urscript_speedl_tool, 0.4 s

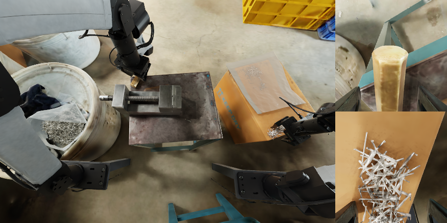R 528 622 85, -2 100 -1, 47 0 -88, 68. L -128 426 285, -1 100 -1, 91 1 -41, 57. Camera 445, -2 95 30, 100 2 0

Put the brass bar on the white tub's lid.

speedl(in_tool([0.000, 0.000, 0.000, 0.00, 0.00, 0.00]), a=5) # right
rq_move(79) # right
speedl(in_tool([0.000, 0.000, 0.002, 0.00, 0.00, 0.00]), a=5) # left
rq_move(110) # left
